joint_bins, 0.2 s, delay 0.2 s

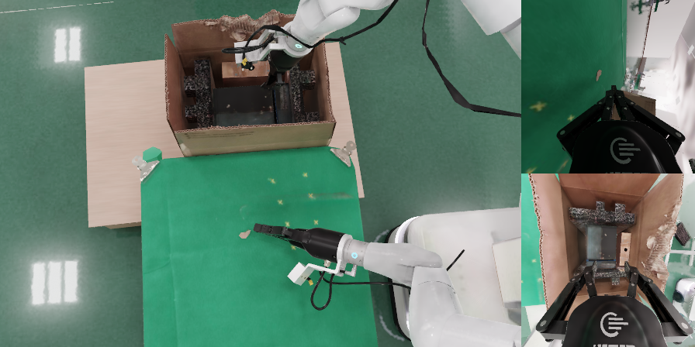R joints 144 -42 -156 78 -76 -42 108, 454 -479 201, 26 -16 -95, 2 -98 18, 63. L joints 118 -102 -40 -55 -155 71 45, 491 -110 59, 84 -32 -44, 41 -16 90, 0. Camera 497 59 1327, -2 -24 -97, -100 6 0

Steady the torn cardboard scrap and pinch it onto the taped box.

129 117 135 123 139 117 125 162 129 127 128 131 128 126 127 0
